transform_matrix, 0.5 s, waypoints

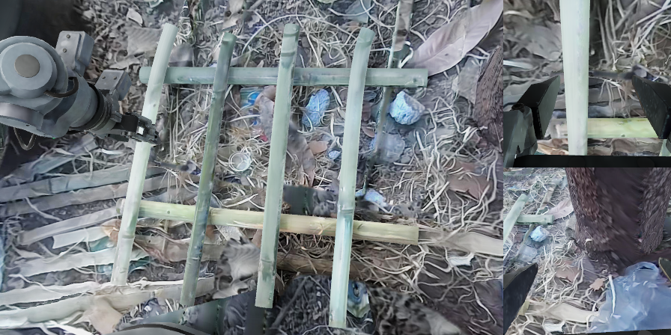R 297 -325 221, 79 22 -58, 26 -97 -2, 101. L 323 301 85, 0 0 -100, 12 -99 0, 62. Camera 202 -160 866, 14 31 -94, 26 -93 -26
right matrix: 0.560 0.259 0.787 0.297 0.132 -0.966 0.224 -0.325 0.818 -0.022 -0.575 0.221; gripper: 0.101
left matrix: 0.993 0.119 0.001 0.323 0.119 -0.993 -0.002 0.301 0.001 0.002 -1.000 0.085; gripper: 0.062

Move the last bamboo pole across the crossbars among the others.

left matrix: 0.993 0.122 -0.003 0.321 0.122 -0.993 0.001 0.315 -0.003 -0.001 -1.000 0.048
